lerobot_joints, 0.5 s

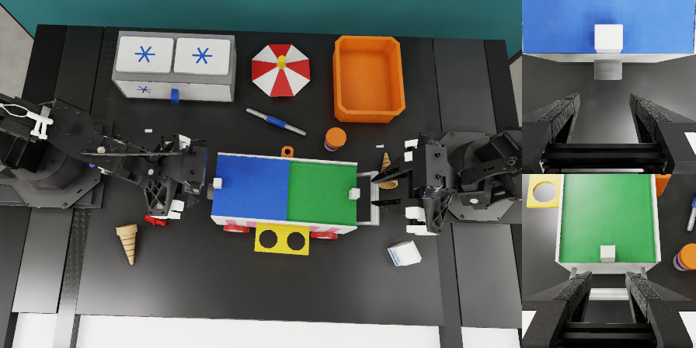R joints 35 -36 55 -39 42 60, -79 -198 162, 4 69 -72, 100 -5 1, 35. L joints -14 -12 49 13 26 -22, -60 141 83, -2 -47 -88, -100 5 -1, 50. Camera -219 13 791, 26 0 -97, 3 -100 1
{"right_j1.pos": 34.6, "right_j2.pos": -35.6, "right_j3.pos": 55.2, "right_j4.pos": -39.1, "right_j5.pos": 41.9, "right_j6.pos": 60.3, "right_grip.pos": 60, "left_j1.pos": -14.0, "left_j2.pos": -12.1, "left_j3.pos": 49.3, "left_j4.pos": 13.2, "left_j5.pos": 26.2, "left_j6.pos": -21.6, "left_grip.pos": 85}

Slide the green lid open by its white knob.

{"right_j1.pos": 33.7, "right_j2.pos": -34.7, "right_j3.pos": 54.6, "right_j4.pos": -40.0, "right_j5.pos": 40.6, "right_j6.pos": 61.0, "right_grip.pos": 59, "left_j1.pos": -14.2, "left_j2.pos": -11.5, "left_j3.pos": 48.1, "left_j4.pos": 14.3, "left_j5.pos": 25.7, "left_j6.pos": -22.9, "left_grip.pos": 85}
